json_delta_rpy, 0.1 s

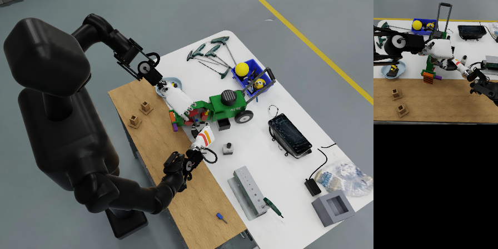R 470 8 91, 12 98 -16, 99 -12 1, 24, tips -40 128 184, -44 174 203, -47 126 145, -65 132 133, -87 137 128. L 398 4 219, 6 -17 -98, 19 -97 18, 35, tips 36 104 196, 38 173 208, 41 119 149, 61 124 139, 84 127 136. Camera 92 -569 1270, 24 44 -86, 87 -49 0

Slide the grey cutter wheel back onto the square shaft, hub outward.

{"right": {"position": {"x": 0.8, "y": -2.5, "z": -1.0}, "rotation": {"roll": -0.2, "pitch": 0.1, "yaw": -0.3}, "grip": 0.39}, "left": {"grip": 0.41}}
